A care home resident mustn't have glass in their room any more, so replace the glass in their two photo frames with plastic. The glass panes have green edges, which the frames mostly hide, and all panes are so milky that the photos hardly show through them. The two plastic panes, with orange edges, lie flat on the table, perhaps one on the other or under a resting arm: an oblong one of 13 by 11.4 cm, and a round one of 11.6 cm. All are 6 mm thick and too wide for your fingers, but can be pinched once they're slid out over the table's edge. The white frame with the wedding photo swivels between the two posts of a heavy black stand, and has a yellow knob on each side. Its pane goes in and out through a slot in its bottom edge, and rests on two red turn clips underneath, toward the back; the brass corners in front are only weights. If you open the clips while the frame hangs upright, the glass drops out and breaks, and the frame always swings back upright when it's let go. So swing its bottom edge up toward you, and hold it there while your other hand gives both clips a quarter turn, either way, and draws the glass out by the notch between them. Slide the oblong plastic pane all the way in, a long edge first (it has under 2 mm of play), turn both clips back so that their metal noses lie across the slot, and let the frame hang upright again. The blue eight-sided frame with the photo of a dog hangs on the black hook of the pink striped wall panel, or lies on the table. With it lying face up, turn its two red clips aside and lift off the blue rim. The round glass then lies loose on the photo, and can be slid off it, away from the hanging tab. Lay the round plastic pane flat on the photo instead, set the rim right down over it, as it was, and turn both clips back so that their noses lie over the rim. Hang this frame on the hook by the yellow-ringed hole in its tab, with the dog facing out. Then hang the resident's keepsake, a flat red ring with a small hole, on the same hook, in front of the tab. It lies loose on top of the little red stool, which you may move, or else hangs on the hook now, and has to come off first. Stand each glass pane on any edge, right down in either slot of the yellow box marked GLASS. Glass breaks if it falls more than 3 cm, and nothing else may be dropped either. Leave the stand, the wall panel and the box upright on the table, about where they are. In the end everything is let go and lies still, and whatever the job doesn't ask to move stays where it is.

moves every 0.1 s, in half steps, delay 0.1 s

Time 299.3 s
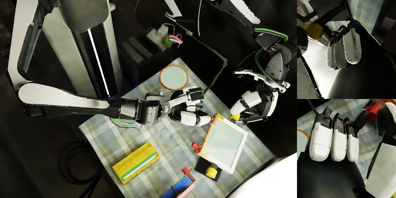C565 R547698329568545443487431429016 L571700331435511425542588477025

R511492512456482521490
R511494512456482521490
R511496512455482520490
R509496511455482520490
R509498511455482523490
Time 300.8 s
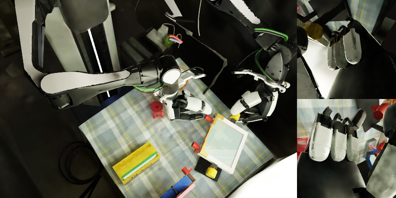C565 R542698334573527437530405493033 L571700331435511425542588477025

R448496399496508499500
R446498395498508499500
R449498402
R451498405
R468498434
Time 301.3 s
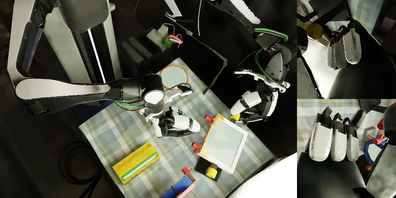C565 R533697316572526436530405495033 L571700331435511425542588477025

R482500466
R494500491
hold
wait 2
R509504497498498499500
R517506492
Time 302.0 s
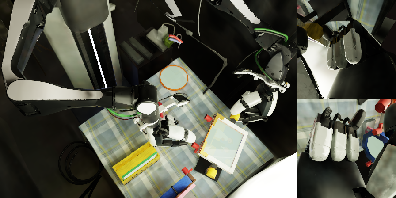C565 R530697309570526434529405494033 L571700331435511425542588477025

R526510487
R534512482
R524508490498500499472
R513504499498500499472
R504502505500498500483
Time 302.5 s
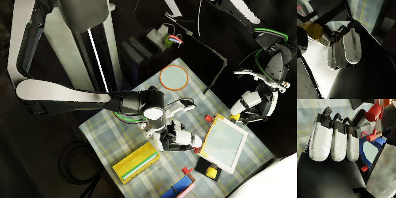C565 R535698306571524434529404495016 L571700331435511425542588477025

R502502501500498500494
R499502497516506491494
R497502493531512483494
R496502492542514478490
R496502492543516476490
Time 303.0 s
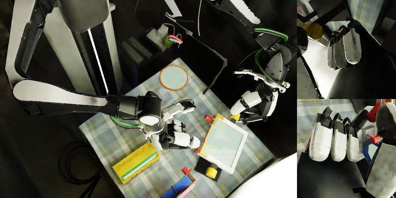C565 R535698306569529434521404480016 L571700331435511425542588477025

R497504491543516476490
R496504492545516477490
R496506492545516477490
R497508493545516477490
R497508493542516478490
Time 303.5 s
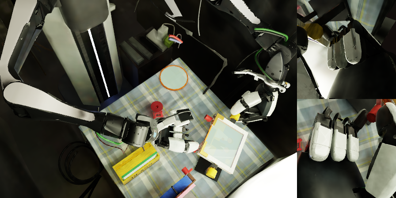C565 R535698306569540439497418442016 L571700331435511425542588477025

R496508495542516478490
R498510496544516479490
R498512496544516479490
R497514498544516479490
R497514498544516482490
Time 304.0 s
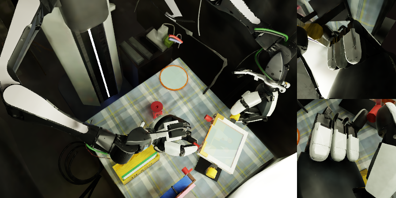C565 R535698306571547448473450418016 L571700331435511425542588477025

R497516501544514482490
R498514503545514480490
R501510503528508488527
R502504501512504494527
R503500502504500498521
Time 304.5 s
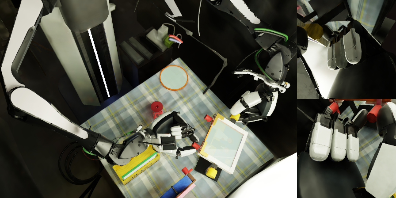C565 R535698306574550456458484411025 L571700331435511425541588477025

R501502503502500501513
R500502500500500500509
R500500500500500500506
R500500500500500500505
R500500500500500500505
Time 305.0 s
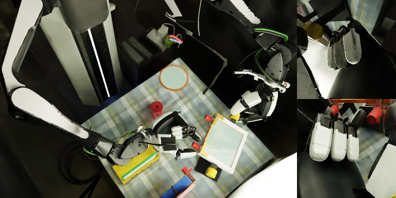C565 R535698306574550456457485411033 L571700331435511425541588477025

R479494512500498500505
R457488527500498500505
R442484531
R437482525
R436480519 L494500505491504484490
R436482519 L488500511482506466490
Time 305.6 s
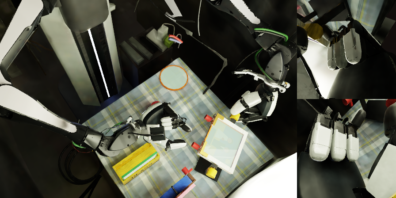C565 R526695313575550458459486410034 L571700331435512425543587477025

R457488509 L492502512477504452490
R480496498 L495504511475504449490
R493498493 L498504511476504450490
R498500496 L500504510477504452490
L502504508482504459490
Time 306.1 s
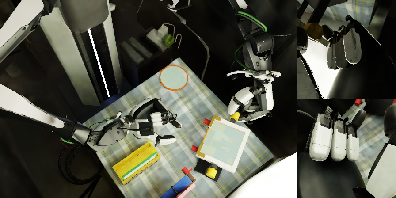C565 R520693315575550457458485410034 L571700331443520420573556461025

L504504508484504463490
L504504508487504467490
L504504508490504469490
L503504509491504467490
L505504511491504467490
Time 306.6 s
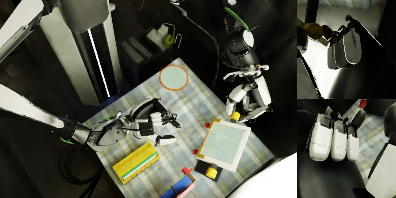C565 R520693315575550457458485410034 L571700331448522417584533456025

L504508512490504462490
L502510511486504457490
L503512509484504450490
L503512509483502447490
L504512508481502446490
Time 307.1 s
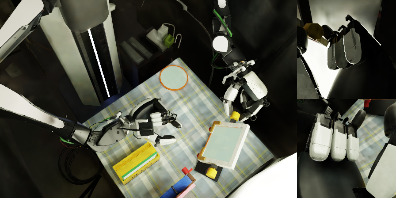C565 R520693315575550457458485410034 L571700331455523414588497453025

L503512507479502446490
L505510506479500446490
L505510503477500448490
L504510501476500450490
L504510501476500450490
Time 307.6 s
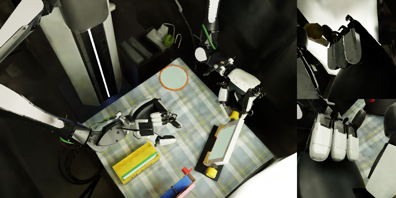C565 R520693315575550457458485410034 L570700332465522409575448459025

L504504501483500469524
L504496501490500486524
L507496500498498496519
L507494500498498499512
L510492500499498502508
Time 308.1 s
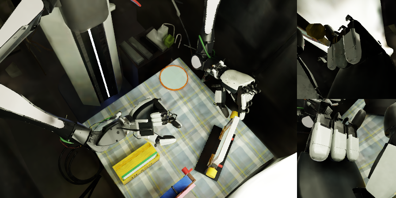C565 R520693315575550457458485410034 L570701332469519407563431465038

L510492500499498502506
L512492501498498499505
L512492501498498499505
L512492501
L510492500
L512492501
L512492501
L513492499
L513492499
L510492500
L510492500
L510494500
R487494515476488503500 L521492529
R474488531452476506500 L531490558501498498500
R467482531441472505500 L563462546516486501500
